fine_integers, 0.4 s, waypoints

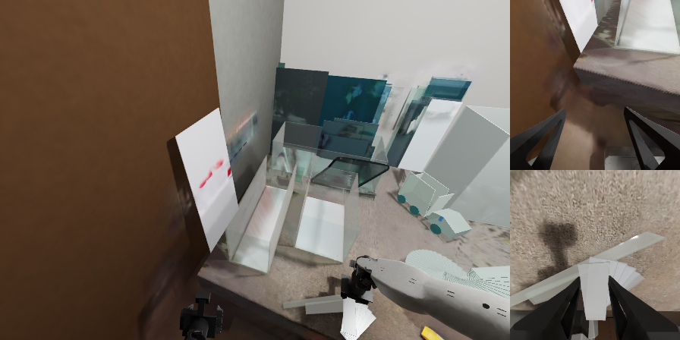R 477 -301 38, 0 -1 -100, -35 -93 1, 43. L 434 242 62, 77 5 -63, -3 -99 -11, 89. Base. Camera 153 61 908, 79 0 -61, 0 -100 0
47740,-30137,3839,30765,-5638,-32,4279,43355,24238,6201,-27598,1123,-12983,8897,0,0,0

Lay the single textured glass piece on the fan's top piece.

47979,-29682,3873,31003,-5644,58,3672,43353,24251,6172,-27594,1119,-12994,8879,-22,-11,-5
